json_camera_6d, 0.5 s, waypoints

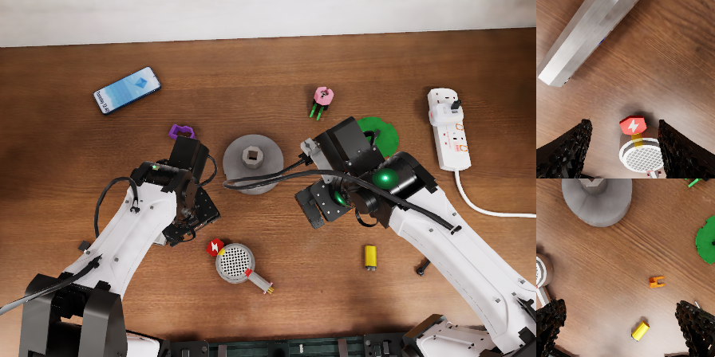R 108 24 769, -18 7 98, 84 -51 19, 93. L -149 94 854, 1 35 94, 84 -51 18, 61. Camera 906, -1 -35 -94
{"right": {"position": [0.108, 0.024, 0.769], "rotation": [-0.513, -0.858, -0.034, 0.840, -0.510, 0.188], "gripper": 0.093}, "left": {"position": [-0.149, 0.094, 0.854], "rotation": [-0.541, -0.786, 0.300, 0.841, -0.512, 0.176], "gripper": 0.061}}

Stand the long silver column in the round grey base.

{"right": {"position": [0.108, 0.024, 0.770], "rotation": [-0.513, -0.858, -0.033, 0.840, -0.510, 0.186], "gripper": 0.093}, "left": {"position": [-0.211, 0.046, 0.861], "rotation": [0.160, -0.922, 0.352, 0.987, 0.144, -0.071], "gripper": 0.062}}
